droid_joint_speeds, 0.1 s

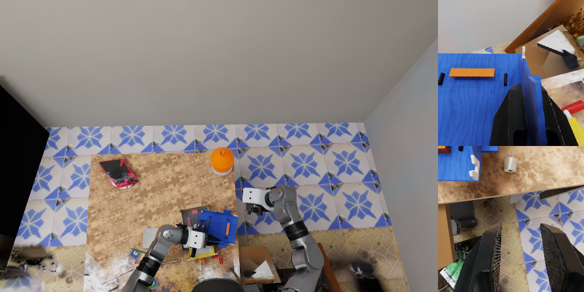R joints -62 -45 36 22 0 31 80, 340 -124 132, 8 45 -89, 99 -14 2, 28. L joints -29 34 -27 7 -11 -7 -70, 228 -3 109, -9 -91 -39, -96 18 -19, 3. Camera 73 13 1146, 44 -3 -90, -3 -100 2

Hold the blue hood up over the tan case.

[0.64, -0.15, -0.66, -0.39, 0.56, -0.45, -0.25, 0.81, 0.05, 0.05, 0.02, -0.09, -0.01, 0.08, 0.04, 1.00]
